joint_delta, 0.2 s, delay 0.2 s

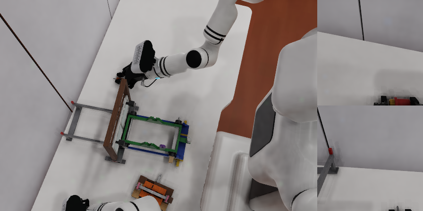R joints 50 102 5 63 -14 -43 -56, 489 -156 14, 76 8 -64, 12 -99 1, 18. L joints -28 -95 -50 -74 -12 52 110, 468 299 17, 58 15 -80, 24 -97 -1, 42. Camera 227 260 949, 11 -36 -93, -96 -29 0

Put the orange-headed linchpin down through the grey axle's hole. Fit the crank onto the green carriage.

R498500501498498505504482 L499498499502499500501458
